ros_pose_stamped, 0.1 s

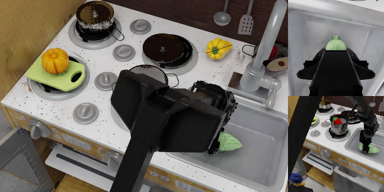R 393 -63 30, 12 -3 -99, 98 18 11, 42. Camera -5 -86 672, 55 24 -80, 41 -91 0
pose: {position: {x: 0.3931, y: -0.0629, z: 0.0303}, orientation: {x: 0.640, y: 0.766, z: 0.028, w: 0.054}}
gripper: {position: 0.0421}

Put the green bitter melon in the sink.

pose: {position: {x: 0.3929, y: -0.0670, z: 0.0270}, orientation: {x: 0.642, y: 0.764, z: 0.028, w: 0.059}}
gripper: {position: 0.0560}
